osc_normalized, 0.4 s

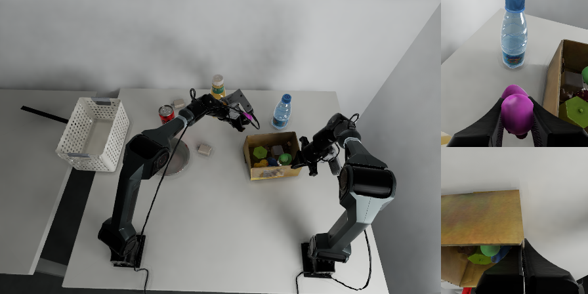R 286 -244 92, -8 43 -90, -99 -12 3, 3. L 460 -65 122, 32 -67 -66, -89 -45 3, 30. Camera -167 -8 939, 52 3 -85, 5 -100 -1

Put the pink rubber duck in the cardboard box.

[0.000, 0.000, 0.000, 0.000, 0.000, 0.000, 1.00, -0.168, -0.323, 0.028, -0.033, -0.016, -0.018, 1.00]
